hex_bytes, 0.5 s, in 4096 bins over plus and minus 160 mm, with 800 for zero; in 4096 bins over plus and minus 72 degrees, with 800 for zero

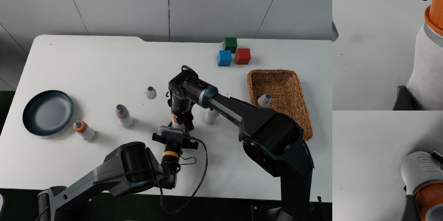R 32 750 319, -2 100 2, 35 3 -94, 42. L 29 833 310, 21 37 91, 97 1 -23, 51. Camera 858, -2 91 41, 100 2 0

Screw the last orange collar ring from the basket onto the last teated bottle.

7F67F980D8007EF8287C87F180C7ED7FA7FE7FDB2D
